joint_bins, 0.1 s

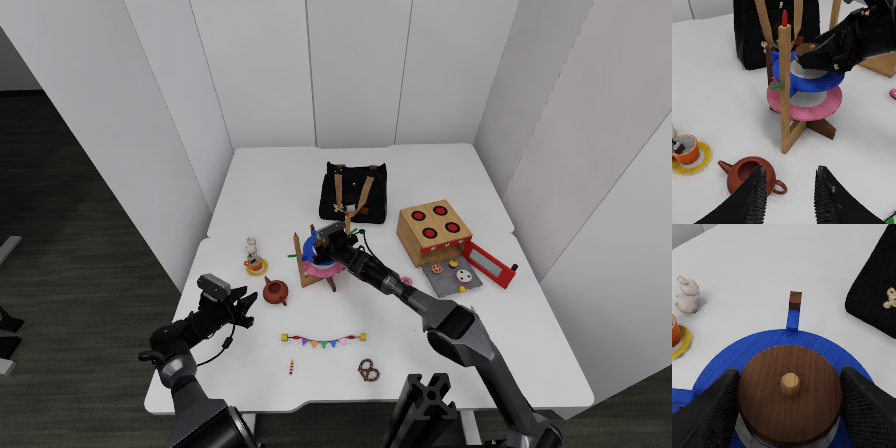R joints 39 138 -123 -33 21 33, 523 126 185, 74 47 -48, 54 -84 2, 55. L joints 39 65 -38 -75 63 107, 303 305 255, 77 -46 -44, -51 -86 -1, 26. Camera -129 78 961, 68 1 -73, 0 -100 -2

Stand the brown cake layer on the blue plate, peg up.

128 127 129 126 128 130 113 128 128 128 128 128 128 68
